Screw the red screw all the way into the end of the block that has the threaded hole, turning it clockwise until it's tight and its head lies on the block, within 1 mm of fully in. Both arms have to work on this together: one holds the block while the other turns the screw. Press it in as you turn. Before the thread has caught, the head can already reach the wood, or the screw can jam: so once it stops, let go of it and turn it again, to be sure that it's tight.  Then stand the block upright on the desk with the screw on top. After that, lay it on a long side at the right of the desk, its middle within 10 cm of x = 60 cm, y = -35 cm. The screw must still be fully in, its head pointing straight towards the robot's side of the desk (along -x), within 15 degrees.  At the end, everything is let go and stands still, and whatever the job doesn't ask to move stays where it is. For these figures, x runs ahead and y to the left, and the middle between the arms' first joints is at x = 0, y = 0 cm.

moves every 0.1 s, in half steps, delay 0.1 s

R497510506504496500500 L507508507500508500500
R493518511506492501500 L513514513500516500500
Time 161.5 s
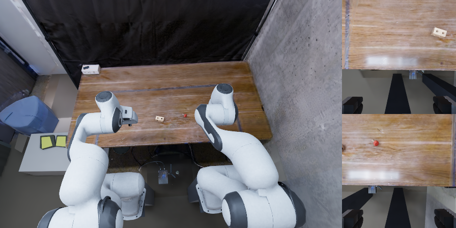C562 R557730363500600498600500508078e563643249 L431730353502600498600498507079e439643240

R483548529518480504469 L533536533500538500477
R472578544526468504470 L550560549500558500477
R459610556531456509485 L566584566498578502492
R452630562535450511507 L575600577496588502509
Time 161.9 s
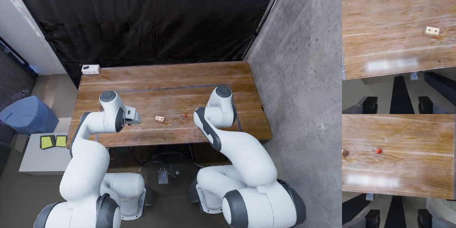C562 R555734368499600509599499517042e564642253 L436733357501600501599499489050e437642244

R450638568535446515500 L578610586496596502500
R451642572535446517500 L580612594494602503500
R455644576534446519500 L579612598496604504500
R459652578535444517500 L579612602496604504500
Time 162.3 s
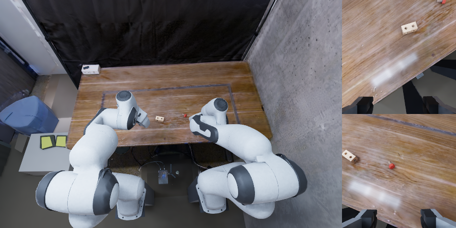C562 R547751378484595528591503542047e569637270 L448746367501600501583500444055e436637264

R474614566527458509500e572536736 L551586577496574504500
R469624577533452511500e661594760 L551586579496574504500
R462648583539442518500e725662780 L557590584498582502500
R456678582538438520500e750714792 L568598593498594502500
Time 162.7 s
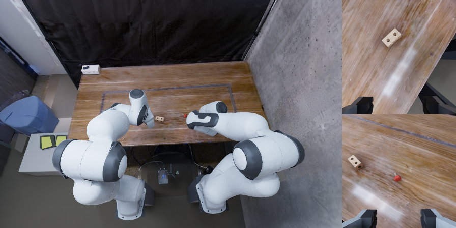C562 R543757386473590536584504553047e577638289 L459759378500600500552500415055e440637285

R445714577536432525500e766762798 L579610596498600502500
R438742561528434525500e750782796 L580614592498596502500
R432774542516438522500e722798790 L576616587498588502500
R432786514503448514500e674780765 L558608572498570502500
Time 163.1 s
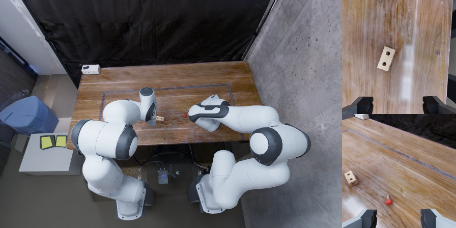C562 R542754399463579549576496564047e593647302 L469771389500600501507501400055e445643304

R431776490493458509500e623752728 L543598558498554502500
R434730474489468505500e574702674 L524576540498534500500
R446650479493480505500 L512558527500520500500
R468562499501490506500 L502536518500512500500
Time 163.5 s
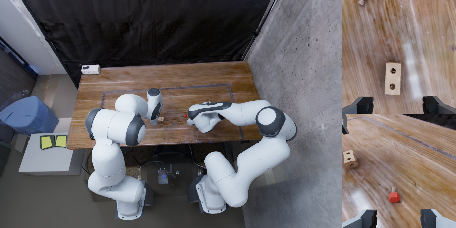C562 R535785399452578540564500577047e610671328 L476783396500600500483500402055e450650317

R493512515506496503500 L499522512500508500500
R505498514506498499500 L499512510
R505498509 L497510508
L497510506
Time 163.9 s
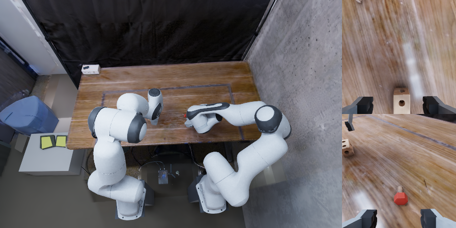C562 R533789400449577539562501578047e612679333 L476785397500600500480500402055e450652320

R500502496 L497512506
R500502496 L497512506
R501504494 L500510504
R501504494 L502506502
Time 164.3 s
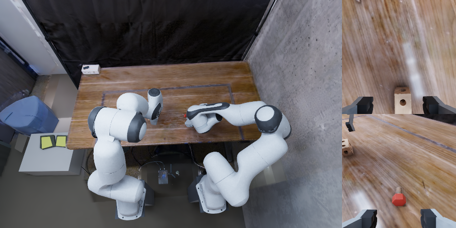C562 R533789400449577540562500579047e612679333 L476786397500600500479500402055e450652320

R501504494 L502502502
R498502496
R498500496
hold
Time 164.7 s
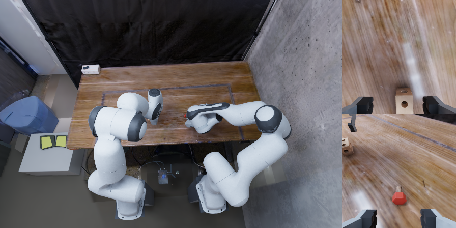C562 R533789400450577540562500579047e612679333 L476787398500600500478500402055e450653321

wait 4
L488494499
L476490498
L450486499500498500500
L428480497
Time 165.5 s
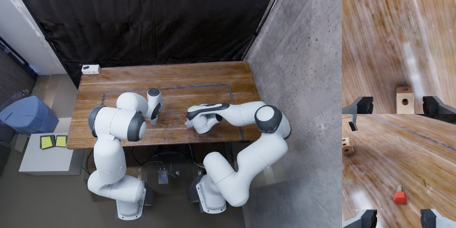C562 R533789399450577540562500579047e612679333 L475787398500600500478500402055e449653321

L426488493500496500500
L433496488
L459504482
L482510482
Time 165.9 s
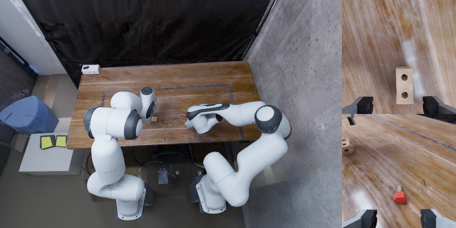C562 R533789399450577540562500579047e612679333 L464787400500600500480500402055e446653322

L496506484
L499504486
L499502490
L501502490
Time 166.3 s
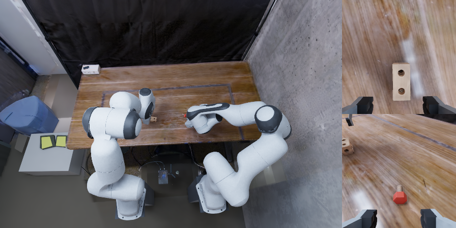C562 R533789399450577540562500579047e612679333 L463787399500600500480500402055e445653322

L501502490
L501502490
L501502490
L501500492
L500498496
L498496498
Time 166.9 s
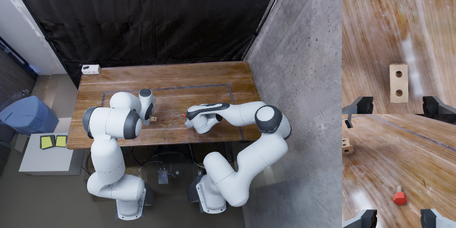C562 R533789399450577540562500579047e613679333 L463788398500600500480500402055e445653322

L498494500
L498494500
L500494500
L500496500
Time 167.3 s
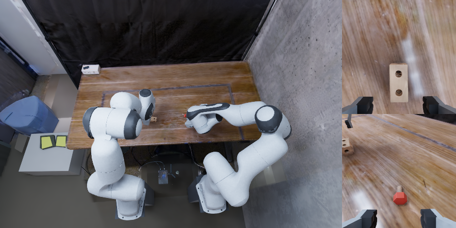C562 R533789399449577540562500579047e613679333 L463788398500600500480500402055e445653322

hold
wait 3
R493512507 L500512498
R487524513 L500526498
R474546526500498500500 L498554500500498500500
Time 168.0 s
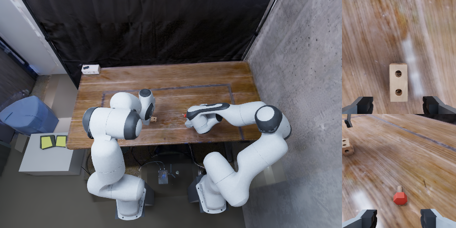C562 R533789399449577540562500579047e612680333 L463788398500600500480500402055e445653322

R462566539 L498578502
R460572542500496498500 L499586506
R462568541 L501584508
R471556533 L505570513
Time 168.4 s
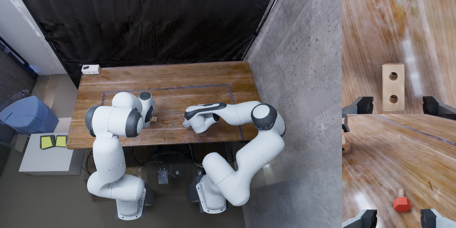C562 R529795402448576539561502579047e611686338 L462795396500600500481500402055e446655325

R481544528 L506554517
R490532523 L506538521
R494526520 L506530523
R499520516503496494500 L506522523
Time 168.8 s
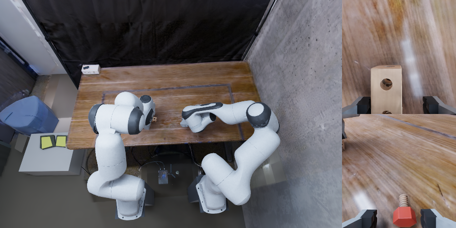C562 R525800405448576538561502579047e609691343 L462801395501600499481499402055e447659329

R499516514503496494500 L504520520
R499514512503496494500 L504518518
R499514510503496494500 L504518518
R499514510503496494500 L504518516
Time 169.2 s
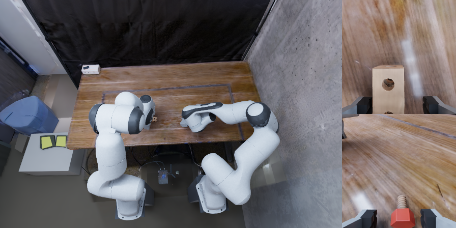C562 R525801405448576539561502579047e609692343 L462801396501600499481500402055e447660329

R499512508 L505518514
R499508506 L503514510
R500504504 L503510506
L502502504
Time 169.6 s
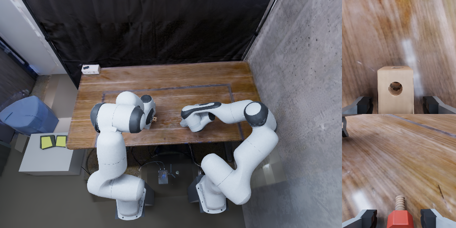C562 R525802406449577538560500580047e607692344 L462803397501600500480500402055e447661331

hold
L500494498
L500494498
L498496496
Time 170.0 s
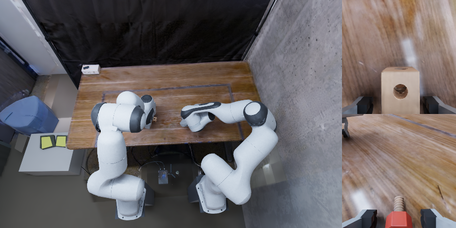C562 R525802407449577539560500580047e607693345 L463804398500600500481500402055e447662332

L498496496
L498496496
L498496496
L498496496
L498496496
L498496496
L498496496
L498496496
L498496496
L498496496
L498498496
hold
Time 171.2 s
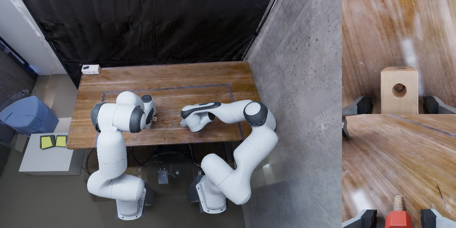C562 R525802407449577539560500580047e607693345 L463804398500600500481500402055e447662332

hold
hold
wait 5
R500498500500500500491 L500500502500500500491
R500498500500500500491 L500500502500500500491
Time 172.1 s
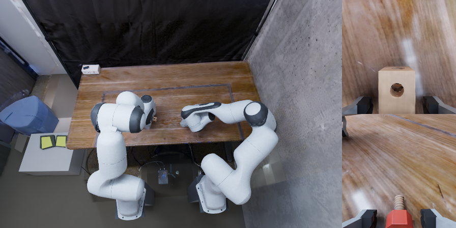C562 R525802406449577539560500580042e607693345 L463803397500600500481500402050e447662331

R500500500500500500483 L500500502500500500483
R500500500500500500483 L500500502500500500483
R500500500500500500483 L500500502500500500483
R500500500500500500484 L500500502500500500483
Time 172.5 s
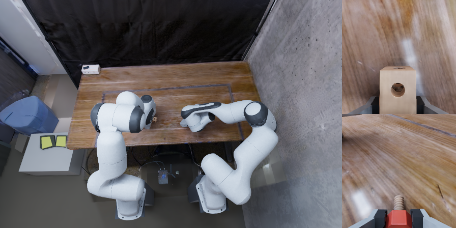C562 R525802406449577539560500580025e607693345 L462803398500600500481500402029e447662331

R500500500500500500491 L502500502500500500491
R500500500500500500491 L502500502500500500491
R504492496500500500491 L502492502500500500491
R509486495 L502484502
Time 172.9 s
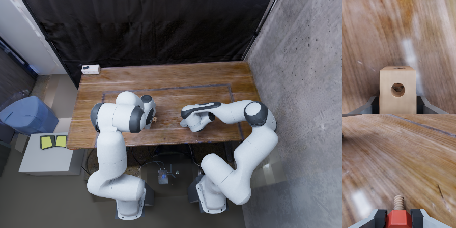C562 R525802406449577539560500580025e607692344 L462803398500600500481500402029e447661331

R517464490496502498490 L510466501499498494490
R526448484492504495490 L518452500497496486490
R530426483483508484490 L537442495497494472490
R532410483472512477490 L549440492496494457490
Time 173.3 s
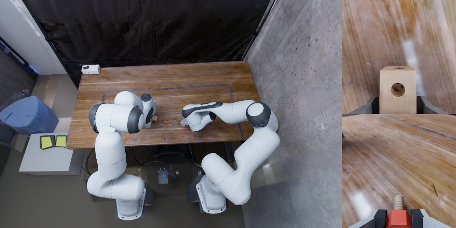C562 R526800406449577539562501579025e609691343 L463801399502600501482501402029e446660330

R529400487463518468490 L557444489495494447490
R527388494457522462490 L561450488495494441490
R527372509458526454490 L565454488496494439490
R529340529462530452490e254318342 L569456488496496437490
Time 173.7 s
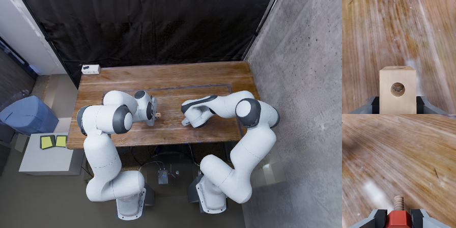C562 R530795400458588522567513573025e588666337 L473791399528596500489503401029e434657327

R521318534460534458490e336362338 L573462493496496437490e371538510
R521324516449538461490e411402355 L575466495496494437490e356558519
R532348499441540462490e460436388 L576468501496492433490
R541366496437542462490e485462424 L578468505497492429490
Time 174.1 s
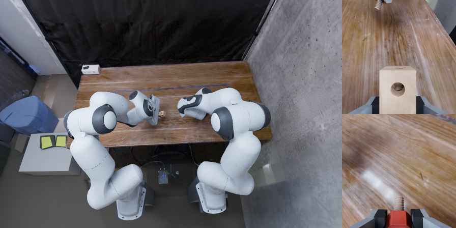C562 R530777403474596508575515565025e563647322 L482783397553585499493503400029e418659326

R524384498439542464490 L582466506499490428490
R500402500442538471490 L586462508499490426490e341652525
R472422497442534475490 L587458510499488426490e343678522
R452436498444532479490e521528556 L585456514499486424490
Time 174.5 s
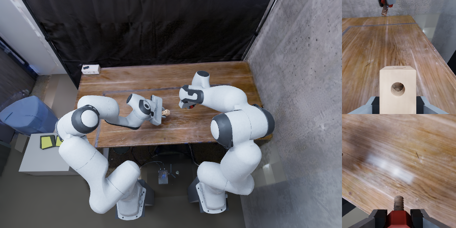C562 R532760401486597480587522545025e562643315 L492778396575566499498502400029e400670328

R436446500443530483490e529540575 L579458515499484426490
R431452504443530485490 L575458515501484430490
R439458508445530487490 L561464518503488442490
R443462511447530489490 L546470518504488454490
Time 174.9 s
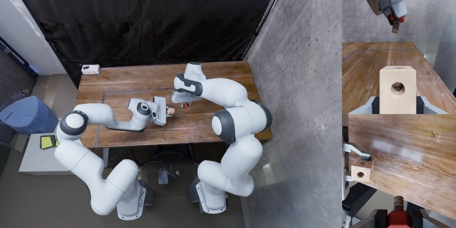C562 R521752397487588454593527526025e564647321 L501772396591542502502499400029e385690329

R445476513457526490490e544564586 L530480519503490466490e456632494
R443486511467520491490e545564578 L519484516504492478490e469604493
R457500512479514492490 L513488513501494484490
R475510514487508491490 L509488513499494486490
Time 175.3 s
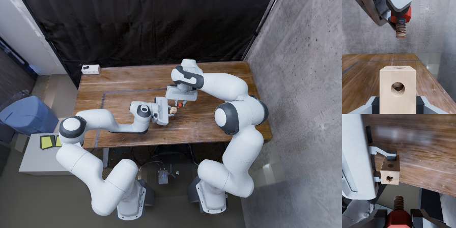C562 R512749396482577439594531511025e568653331 L505771397595531504504501400029e379705329

R493510515493506487490 L509490511499494490490
R503508512495504486490e527530529 L509490509499494492490
R509500511497502486490e524522520 L507492507499496494490e490546495
R511496511499504486490 L506496505499498494490e490540495
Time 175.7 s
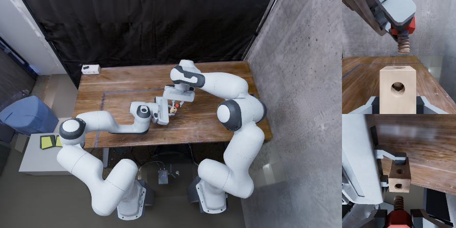C562 R508751396480575436594532508025e571658336 L506770398596528506506501400029e378710329

R513496513499504488490
R513496511499504486490
R513496511499502486490
R513496509499502486490
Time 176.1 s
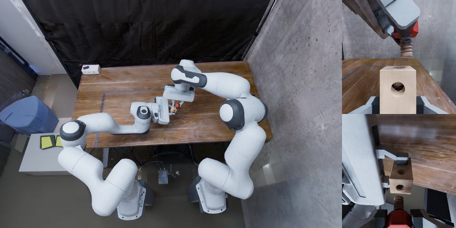C562 R508751396479574436594532507025e573659337 L506769398597525507507499400029e377714328

R509496507499502488490
R506498505499502492490 L498504498
L498504498
L498504498
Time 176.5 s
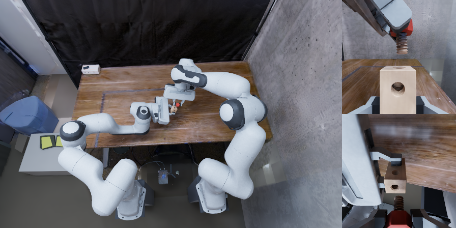C562 R510750397483575436596527506025e573659337 L506769398597524507507500400029e377715328

L498504498
L498504498
L498504498
L498504498
L498504498
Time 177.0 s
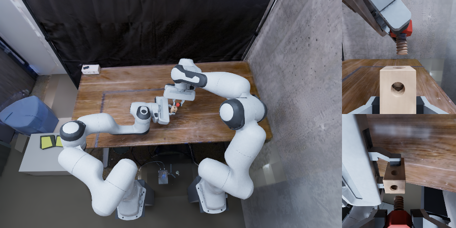C562 R509750397483575436596527506025e573660338 L506769398597524507507500400029e377715328

L500504498
hold
hold
hold
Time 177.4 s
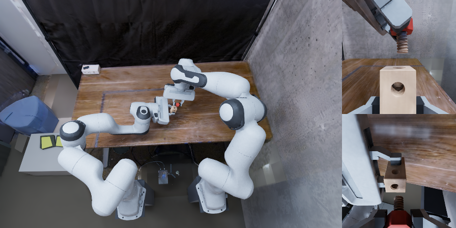C562 R509750397483575436596527506025e573660338 L506769398597525507507500400029e377714328

hold
hold
hold
hold
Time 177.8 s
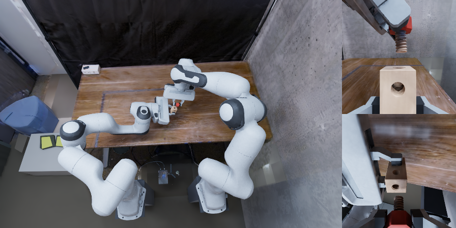C562 R509750397483575436596527506025e573660338 L506769398596526507507500400029e377714328

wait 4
R498500500
R496502502
R494506501
R492508503e515514511
R490512503e519518514
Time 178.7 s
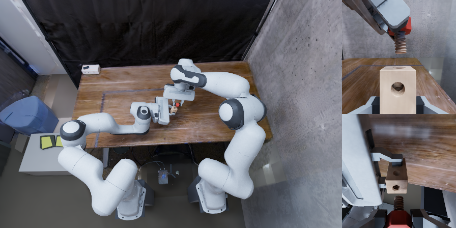C562 R509751397484575436596527507025e573660338 L507770398596526506507500400029e377714328

R490514503
R488514503
R492514503
R491512505
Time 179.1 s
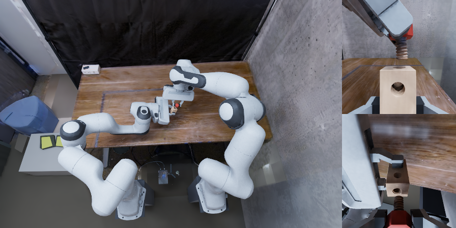C562 R508752397486575436596525508025e573661339 L507770398596526506507500400029e377714328

R491512505e529522515
R491512505e531522515
R489510505502504504490
R491508507501504506490
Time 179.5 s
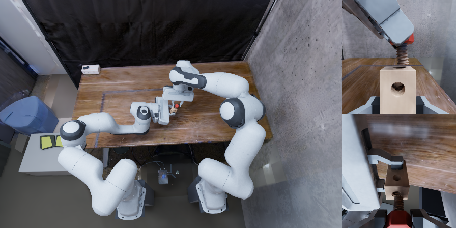C562 R508753397486575435597525508025e574662340 L507770398596526506507500400029e377714328

R491508507501504506490
R493506505502504504490
R494506503502504504490
R494506503502504504490
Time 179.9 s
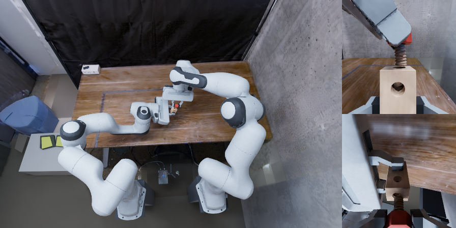C562 R508754397486575435596525508025e575664341 L506770398596526506507500400029e377714328

R494506503502504504490
R496504502502504504490
hold
hold
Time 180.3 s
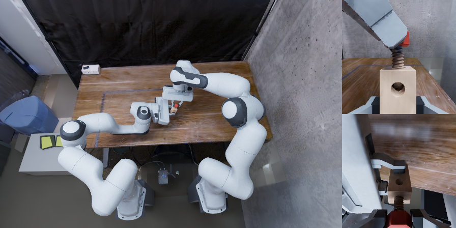C562 R507754398484575436596527507025e577664342 L506770398596526506507500400029e377714328

R500502496
R499502494
R499502494
R499502494
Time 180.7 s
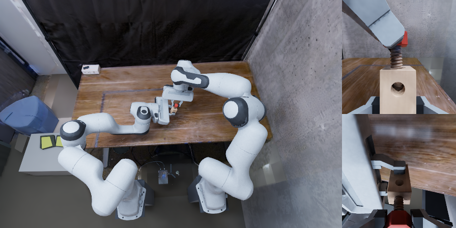C562 R507754398483575436596528506025e578665342 L506770398596526506507500400029e377714328

R500502496
R500502496
R502502496
R502502496
R502500496498504496490 L500496500494498499490
R502500498499508492490 L500496500486496499490
R502500498499508494490 L500496500480494498490
R502498498498504496490 L500498500478494500490
R504496498496504496490 L500500500492498501490e496508498
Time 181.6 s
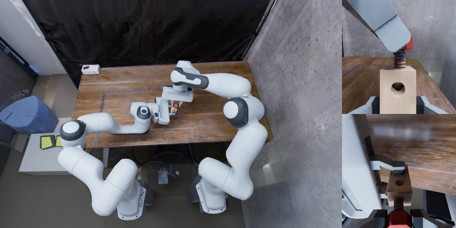C562 R507755398483576437597525504025e578665342 L507769398597525507508494401029e377714328

R504494498497506494490e504502500 L498502502506502503490e494516495
R504492498497504494490e506502501 L498504502516504503490
R504492498 L496506502520504502490
R504494498498496500490 L496508502508502501490
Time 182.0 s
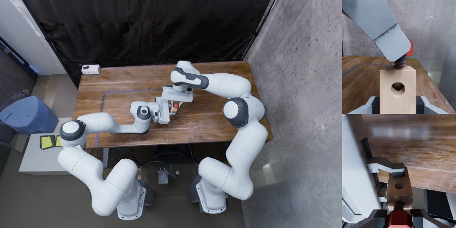C562 R507755398482576437597524502025e578665341 L507768398596526506508494400029e377713328

R506496499499490506490 L498510500498498498490
R506496499499492506490 L498510498488496497490e494524495
R506496499497492506490 L498510500480494496490
R506496499498494504490 L498510500494498497490
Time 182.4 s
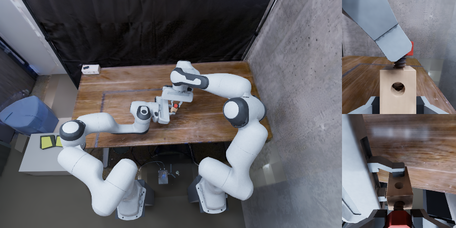C562 R507755398483576437597524503025e578664341 L507768398596527506508494400029e377713328

R504496500 L498510502508500499490
R504496498 L498510502510500499490
R504496500 L498510502508500497490
R504498498 L498512502506500497490
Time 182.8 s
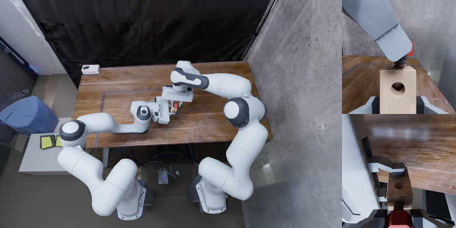C562 R507754398483576438597524504025e578665341 L507768398596527506507495400029e377714328

R504498500 L498512502
R504498500 L498512502
L496512502
L496512504
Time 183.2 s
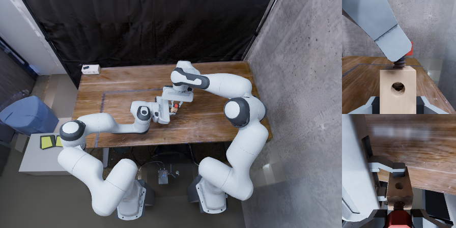C562 R507755397484576437597525505025e579665342 L507768398596527505507496400029e376714328

R500496502 L494510503
R500494502 L495508506
R502494502 L495508506
R502494502 L496506504
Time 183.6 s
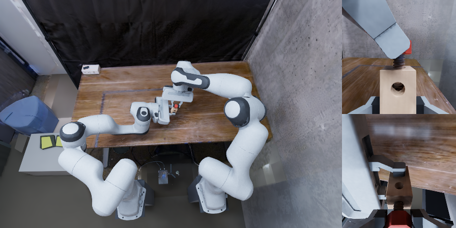C562 R507755397483575436596526505025e579666342 L507769398597525506507497400029e376717327

R502496502 L496506504
L498504504
L498504502
hold
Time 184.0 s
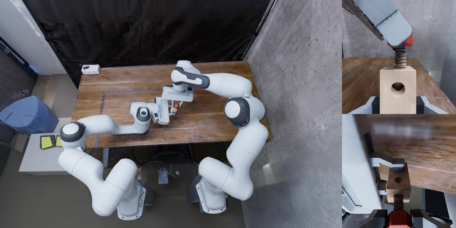C562 R507754397484575435596526506025e579666342 L506770398597525507508497400029e376718327

R498502504 L507494495
R497502506 L511494491
R497502506 L511494491
R495502508 L511494491
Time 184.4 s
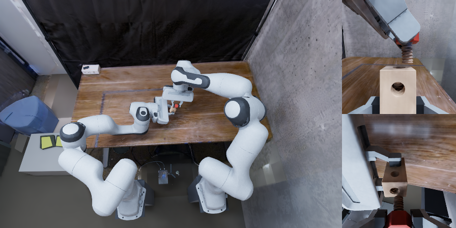C562 R507754397484574435596526506025e579666342 L505770399596525507508498400029e376718327

R495504512 L509494493
R493504513 L504494496
R491504515 L502496500
R489506515
